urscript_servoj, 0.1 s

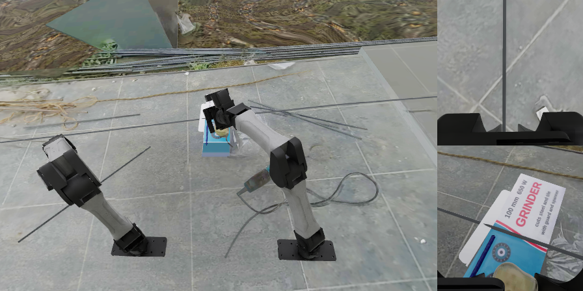R joints 36 129 119 -38 7 7, 472 14 128, 61 29 -73, 43 -90 0, 74. L joints 45 109 81 -62 -20 -93, 241 568 42, -24 25 -94, 68 74 3, 24. Camera -198 -22 946, 57 4 -82, 3 -100 -3
servoj([0.6245, 2.2460, 2.0819, -0.6618, 0.1205, 0.1297]) # right
rq_move(0) # right
servoj([0.7777, 1.9028, 1.4182, -1.0765, -0.3533, -1.6225]) # left
rq_move(172) # left

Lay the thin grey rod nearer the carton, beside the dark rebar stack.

servoj([0.6175, 2.2603, 2.1764, -0.7877, 0.1264, 0.1378]) # right
servoj([0.7976, 1.9101, 1.3445, -1.0027, -0.3502, -1.5838]) # left
